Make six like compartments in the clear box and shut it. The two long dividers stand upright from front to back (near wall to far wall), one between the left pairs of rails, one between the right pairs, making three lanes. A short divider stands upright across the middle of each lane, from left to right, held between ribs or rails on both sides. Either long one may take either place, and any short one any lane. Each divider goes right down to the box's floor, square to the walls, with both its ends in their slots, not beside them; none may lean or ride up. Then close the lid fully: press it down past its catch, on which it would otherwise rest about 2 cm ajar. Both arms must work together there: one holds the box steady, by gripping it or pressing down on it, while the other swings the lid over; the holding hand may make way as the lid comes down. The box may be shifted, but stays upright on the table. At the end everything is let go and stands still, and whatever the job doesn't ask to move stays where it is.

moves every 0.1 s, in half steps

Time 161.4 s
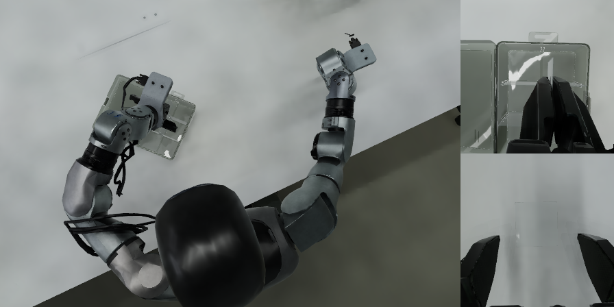C583 R577700325544588518538500407064e557658272 L463686300518588543593499462001e438640244

R505494503
R505494503
R505494503
R504496502
hold
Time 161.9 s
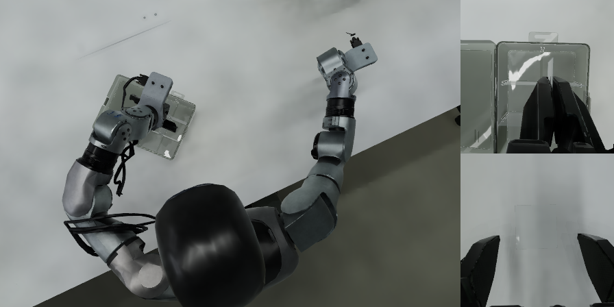C583 R578699325545587518538500407064e557658272 L463686301518588543593499462001e438640244

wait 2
L500500504
L502500510
L500500513
L499498513502500501499
L497500512
L499500513504500502499
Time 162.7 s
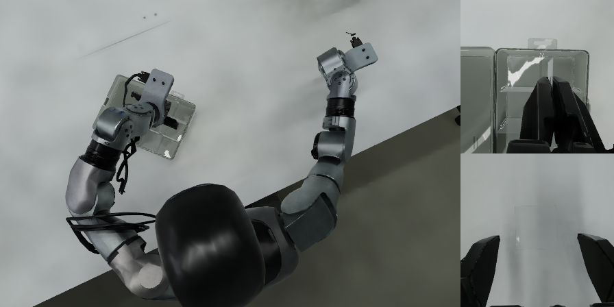C583 R578699325545587518538500407064e558658272 L464687303519588544593499462001e439640245

L498498514
L498498514
L498498514502500501499
L499498513
L498498510
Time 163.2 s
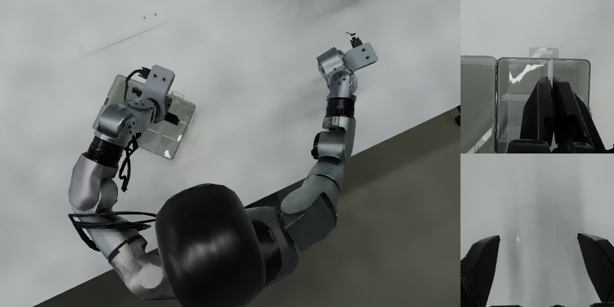C583 R578699325545587518538500407064e558658272 L464687305520587545592498462001e441640246

L498498510
L497502507
L496506505
L497508503
L497512501
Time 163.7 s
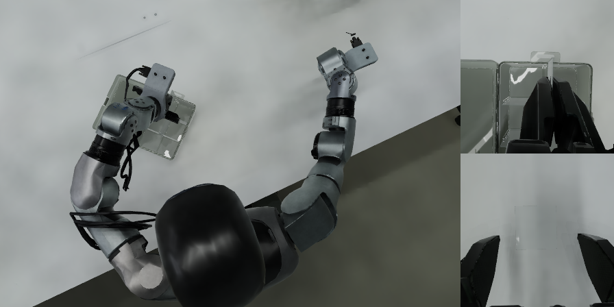C583 R578699325545587518538500407064e558658272 L464687306520587545592499462001e441640247

L498514499
L498512499
L496508498
L496504500
L496504500
